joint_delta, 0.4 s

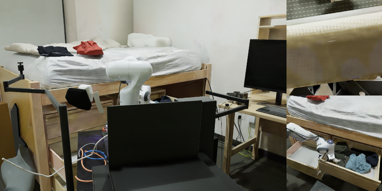R joints -14 87 -15 -53 26 138 38, 668 -271 -607, 2 5 -100, 96 29 3, 65. Camera -1263 260 133, 94 -25 -24, -26 -97 0

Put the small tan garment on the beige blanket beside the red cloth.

R508474498463498509499459
